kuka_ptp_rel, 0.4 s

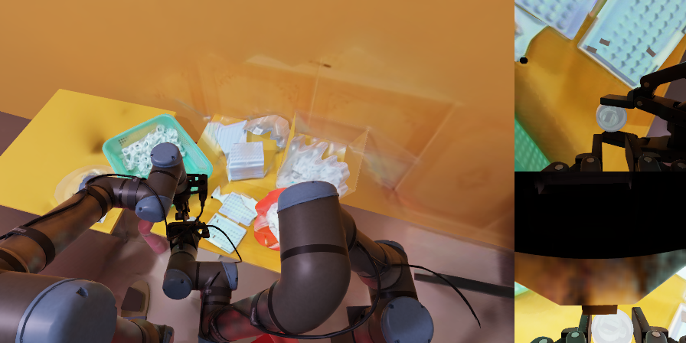R joints -1 -127 -111 -25 33 83, 373 183 41, 85 2 -53, 3 -100 0, 38. L joints -99 -90 -126 -56 91 79, 377 193 91, -6 0 -100, -100 -4 6, 23. Camera -92 -25 1046, 55 -2 -84, -4 -100 0

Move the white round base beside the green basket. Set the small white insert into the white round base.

R: PTP_REL {A1 0.35, A2 -1.01, A3 -0.21, A4 0.70, A5 -0.03, A6 0.63}
R: GRIP(0.4)
L: PTP_REL {A1 -0.06, A2 0.00, A3 -0.06, A4 0.04, A5 -0.01, A6 -0.06}
L: GRIP(23.6)
